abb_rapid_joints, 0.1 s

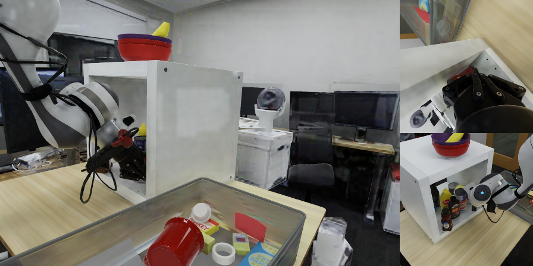R joints -28 19 21 -128 -95 151 45, 609 -104 69, 47 -46 -76, -38 67 -64, 0. Camera 131 -598 360, 81 56 -20, 58 -81 5
MoveAbsJ [-27.6,19.4,21.4,-127.6,-95.0,151.4,44.6], vmax, fine, tool0;
g_MoveTo 0.4;

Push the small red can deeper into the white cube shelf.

MoveAbsJ [-27.0,20.6,21.5,-125.9,-92.3,149.5,40.7], vmax, fine, tool0;
